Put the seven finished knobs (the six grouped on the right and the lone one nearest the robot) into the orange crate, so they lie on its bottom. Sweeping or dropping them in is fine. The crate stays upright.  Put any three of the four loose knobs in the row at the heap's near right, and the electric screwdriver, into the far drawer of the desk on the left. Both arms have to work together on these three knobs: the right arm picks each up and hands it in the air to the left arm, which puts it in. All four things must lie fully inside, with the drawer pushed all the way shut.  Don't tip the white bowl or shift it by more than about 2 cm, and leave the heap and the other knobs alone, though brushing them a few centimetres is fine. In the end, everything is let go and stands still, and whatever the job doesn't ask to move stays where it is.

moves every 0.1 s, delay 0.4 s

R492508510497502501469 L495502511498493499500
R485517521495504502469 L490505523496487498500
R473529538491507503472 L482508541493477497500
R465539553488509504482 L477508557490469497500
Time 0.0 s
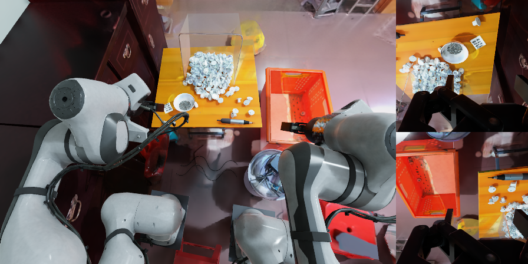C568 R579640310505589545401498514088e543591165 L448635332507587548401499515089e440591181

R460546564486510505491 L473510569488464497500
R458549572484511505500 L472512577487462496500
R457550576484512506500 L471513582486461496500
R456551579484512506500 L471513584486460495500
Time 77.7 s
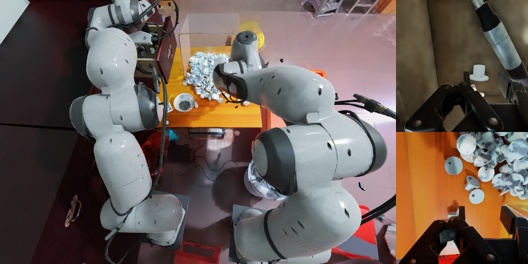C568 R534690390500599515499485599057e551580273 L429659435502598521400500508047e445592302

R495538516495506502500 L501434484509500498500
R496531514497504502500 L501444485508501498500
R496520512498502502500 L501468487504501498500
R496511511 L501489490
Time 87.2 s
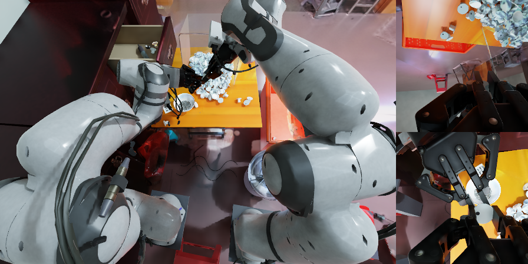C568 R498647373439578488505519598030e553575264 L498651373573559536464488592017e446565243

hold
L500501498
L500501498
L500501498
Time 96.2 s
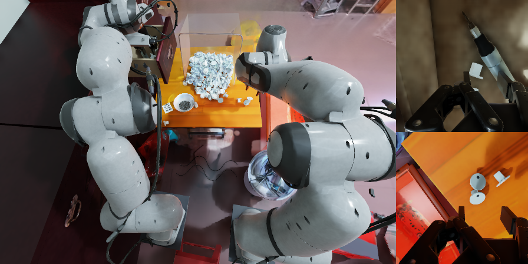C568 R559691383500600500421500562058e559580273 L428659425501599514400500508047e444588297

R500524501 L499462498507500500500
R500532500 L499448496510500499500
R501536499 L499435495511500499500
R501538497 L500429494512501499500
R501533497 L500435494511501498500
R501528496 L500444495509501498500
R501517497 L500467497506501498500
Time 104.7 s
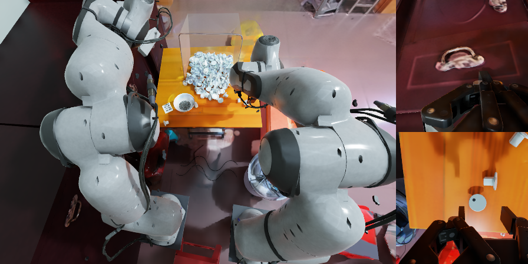C568 R554696377500600500498500600058e554578270 L402644417440577523464499407002e449576282

R501508500 L520452458490538487540
L520454459490538487540
L521457460489538488540
R501499499500499500460 L520465463489534490533
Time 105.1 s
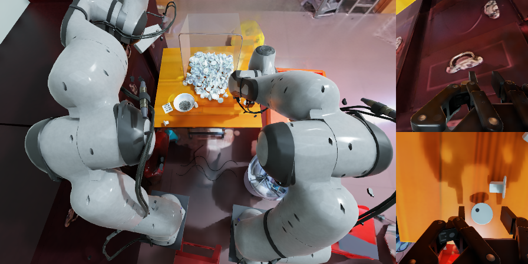C568 R554706377500600500498500600058e554581274 L410634412451583528444495417034e449572274

R501499499500500500460 L519470468490530492525
R501499499500500500460 L516481478492520495516
R501499499500499500460 L513491486494511497507
R501499499500499500464 L512499491496505498500
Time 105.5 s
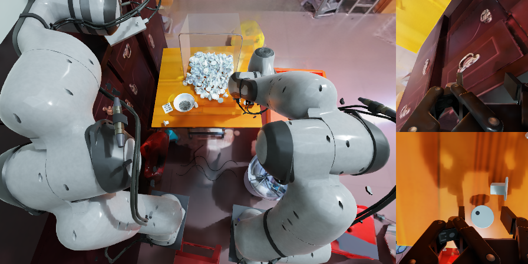C568 R554708377500600500498500600056e554582275 L413619403475590535417498444069e446568262

R501499499500499500469 L511502494497503498500
R501499499500499500469 L510502494497502498500
R500499499500499500469 L509502494497501499500
L508501495
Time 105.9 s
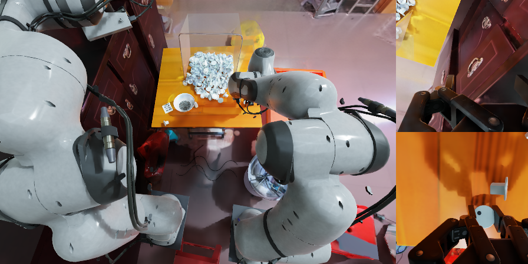C568 R554708377500600500498500600031e554582275 L415613398485593534408500462089e445567258

L507500497
L505499498
L502499499
hold
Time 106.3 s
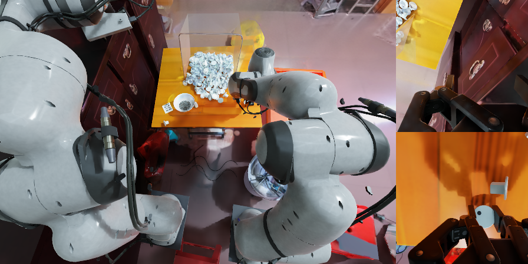C568 R554708377500600500498500600031e554582275 L416613397487594533407500463089e445567258

hold
hold
R499491499
R499483499
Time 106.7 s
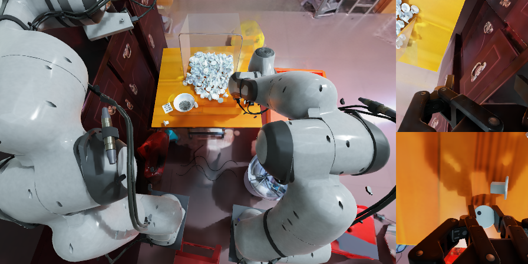C568 R554708377500600500497500600031e554582275 L418613396487594532407500464089e445567258

R503470499500499500490
R507459497499498500490
R524461496498492500490
R539465496497486500490
R562482498497478500490
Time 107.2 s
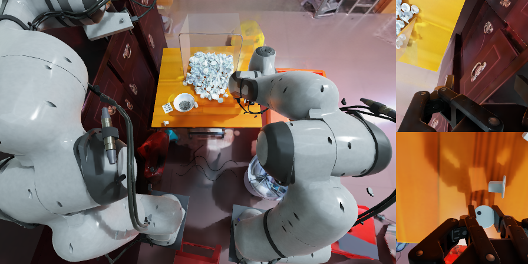C568 R554705378500600501497499600031e554581273 L418613396487594532407500464089e445567258

R579497501497472500490
R589509502497468500490
R592515504496466501490
R590518508496466501490
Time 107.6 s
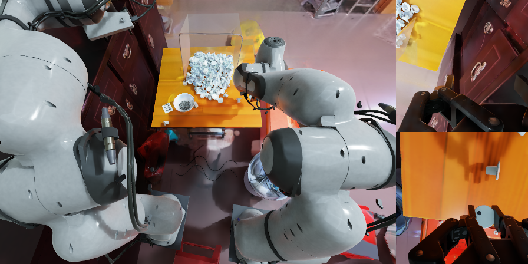C568 R561695377501600503487497599031e555578269 L418613396487594532407500463089e445567258

R588519511496466501490
R576518512497470502490
R565517512497474502490
R540513512497483502490
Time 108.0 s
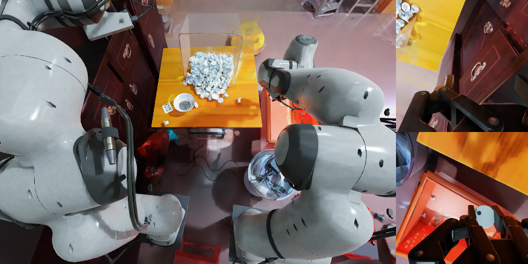C568 R588694376502600503457498590031e563579269 L417613396487594532407500463089e445567258

R519509512497490502490
R503505511498495503517
R498503509498498503517
R481499508498494502527
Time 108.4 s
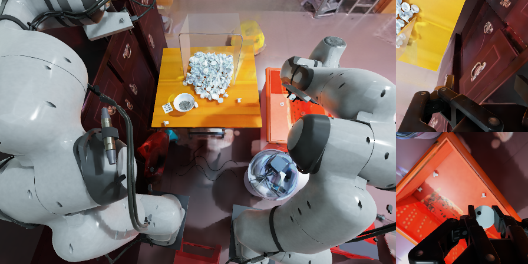C568 R612698377502600502432500573031e571583274 L418613396487594532407500463089e445567258

R466496508498489502520
R443491510498482502512
R428485508498477501500
R416480505498474500500
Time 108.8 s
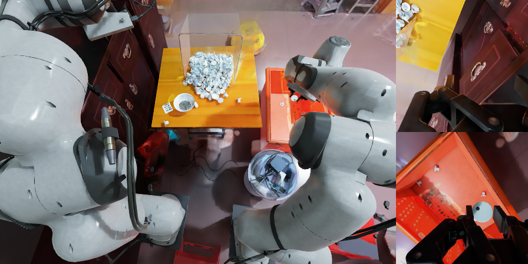C568 R615699378502600502427500569041e572585276 L418613396487594532407500463089e445567258

R411477501499472499500
R410476498499471499500
R412477496499471499500
R415478495499471499500
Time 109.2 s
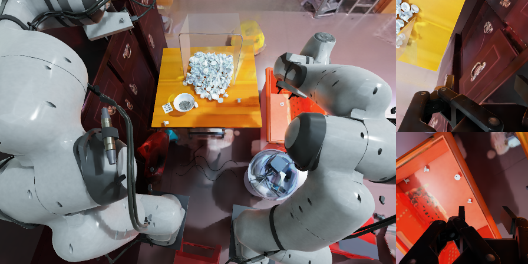C568 R599698382499600501416499555057e569585276 L417613396487594532407500463089e445567258

R418480496499472499500
R432489497499476498500
R445497497499480498500
R467507497498486498500
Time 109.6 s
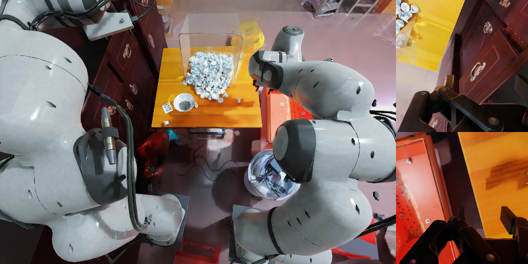C568 R569691384499600501404498527057e561581273 L417613396487594532407499463089e445567258

R484514497498492499500
R496513499499496499500
R501511500
R502507502
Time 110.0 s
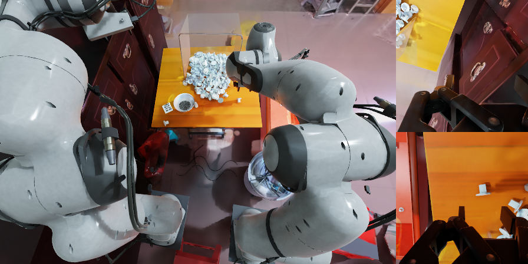C568 R548688384499600501400499505057e556580272 L417613396487594532407499463089e445567257

R501504503
R501503504
R501503504
R501503504
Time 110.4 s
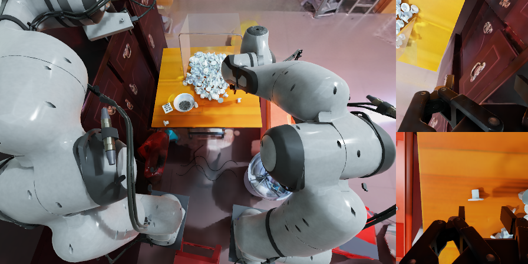C568 R544691383500600499400500498057e555580273 L417613396487594532407499463089e445567257

R501502504
R500502503
R500501502
hold
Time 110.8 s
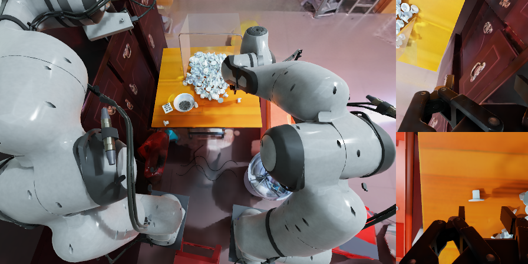C568 R544691383500600499400500498057e555580273 L417613396487594532407500463089e445567257

hold
hold
hold
R500506500
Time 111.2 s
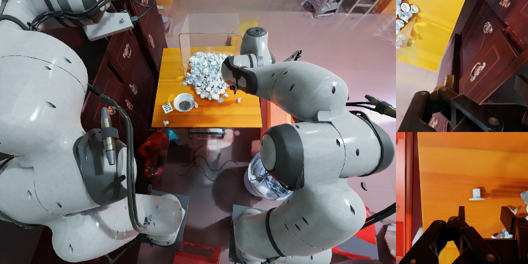C568 R544692384500600500400500497057e555581273 L417613396487594532407500463089e445567257

R500512500
R500523500
R500531499
R501536499
R501538498
R501533498
R501528498
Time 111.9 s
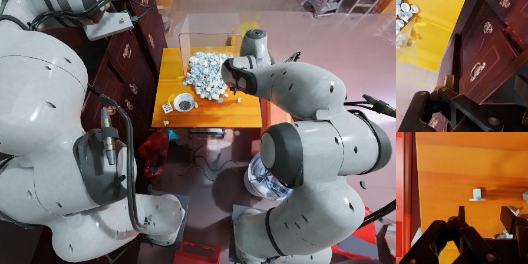C568 R544695384500600500400500497057e555582275 L417613396487594532407500463089e445567257

R501517499
R501509499
R501502499
hold
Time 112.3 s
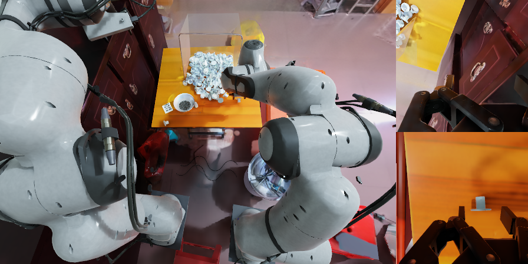C568 R544705384500600500400500496057e556585278 L417613396487594532407500463089e445567257

R501499499500502499460
R501499499500502499460
R500499499500502499460
R500499499500501499460
